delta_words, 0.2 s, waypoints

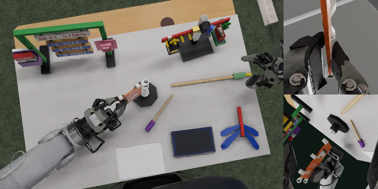R 322 1063 261, -73 65 21, 31 59 -74, 76. L -55 983 155, 79 -27 56, -58 -2 81, 3. Camera 1186, 0 99 17, 100 0 0

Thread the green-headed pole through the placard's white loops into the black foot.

R right 20 down 20 away 10 tipnear 7 cw 3 tipright 4 open 1 L right 0 tipaway 0 close 3
